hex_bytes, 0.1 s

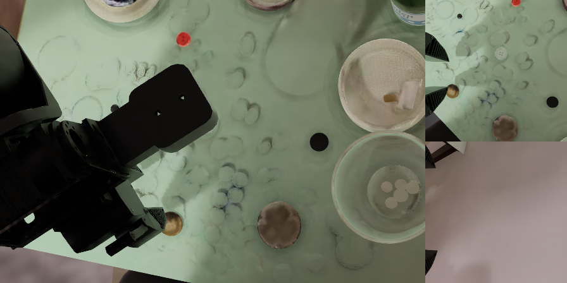R 233 692 243, -1 59 81, 100 -2 3, 94. L -280 816 48, 0 100 0, 52 0 -86, 33. Camera 859, -25 96 11, 97 25 0

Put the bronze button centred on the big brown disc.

80080080080080080000080F80A801804802809A6B
